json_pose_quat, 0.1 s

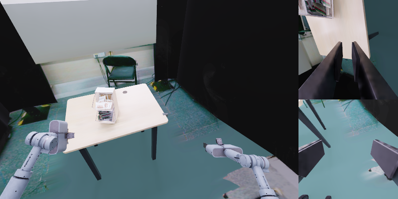R 624 -388 80, 69 3 -72, 3 -100 -1, 88. L 617 474 181, 61 7 -79, -79 -8 -61, 16. Base. Camera 118 -2 887, 76 1 -65, 1 -100 -1
{"right": {"position": [0.624, -0.388, 0.080], "rotation": [0.010, -0.928, -0.012, -0.373], "gripper": 0.088}, "left": {"position": [0.617, 0.474, 0.181], "rotation": [0.241, -0.702, 0.635, -0.214], "gripper": 0.016}, "base": [0.000, 0.000, 0.000]}

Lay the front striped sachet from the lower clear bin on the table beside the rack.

{"right": {"rotation": [0.010, -0.928, -0.011, -0.373]}, "left": {"gripper": 0.015}, "base": [0.009, 0.001, -0.019]}
